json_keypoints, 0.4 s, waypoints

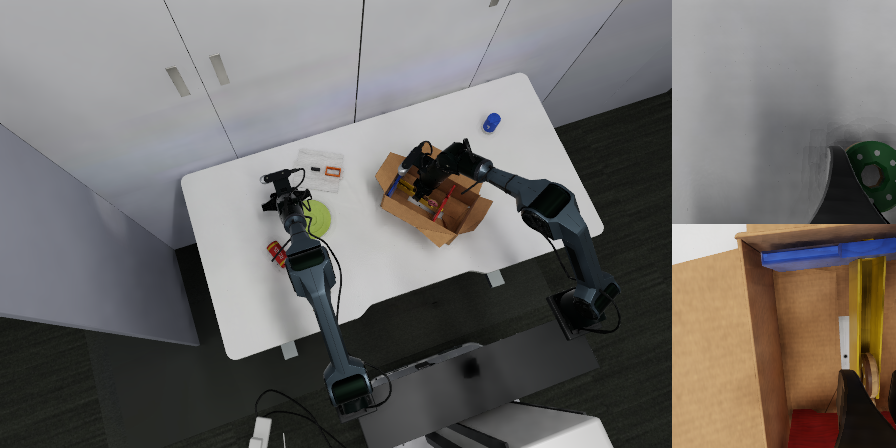R 435 -63 140, 7 19 -98, 59 -80 -11, 20. L 575 307 33, 50 1 -87, 1 -100 -1, 33. Camera 48 321 1455, 26 -9 -96, -32 -95 0
{"right": {"points": [425.7, -86.3, 257.4, 422.8, -47.3, 142.2, 446.5, -79.7, 137.7]}, "left": {"points": [514.7, 306.2, 136.4, 575.0, 281.0, 32.3, 574.5, 333.7, 32.7]}}

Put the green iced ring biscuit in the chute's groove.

{"right": {"points": [367.5, -123.3, 364.4, 356.5, -38.7, 277.6, 373.2, -68.5, 255.9]}, "left": {"points": [492.7, 242.1, 211.0, 572.3, 202.7, 126.8, 587.9, 248.0, 134.3]}}
